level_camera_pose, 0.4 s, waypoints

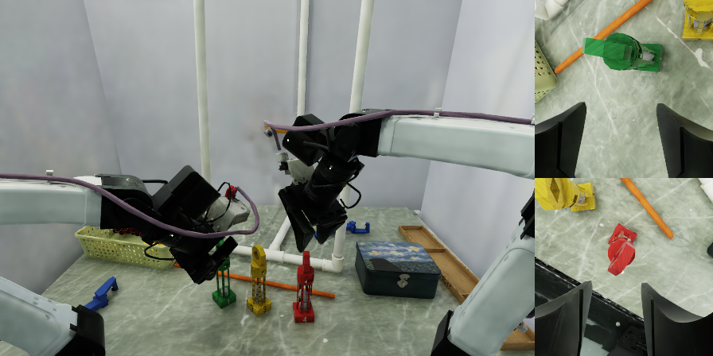R 84 315 499, -26 87 43, 85 -1 52, 43. L -133 374 511, 30 69 66, 65 37 -67, 64. Camera 520, 0 35 94, 100 0 0
R521579375474587543585499552043 L467594378530569566565537433064

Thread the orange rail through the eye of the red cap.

R520580375461585534567502574044 L459585388522585549550533420064
